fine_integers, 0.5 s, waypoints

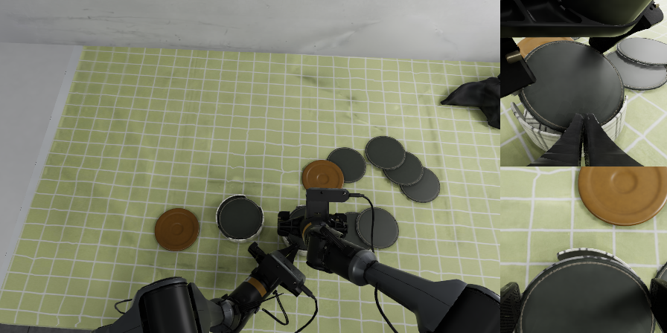R 303 -84 61, 53 0 -85, 1 -100 1, 95. L 233 -54 45, 71 -62 -34, -65 -76 1, 0. Camera 17 44 931, 43 1 -90, 5 -100 1
30336,-8429,6051,30167,182,8578,9498,23338,-5354,4521,21444,-7915,15014,0

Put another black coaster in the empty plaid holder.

30201,-8415,5893,30244,345,8434,9980,22533,-4629,1747,22284,-8422,14126,0
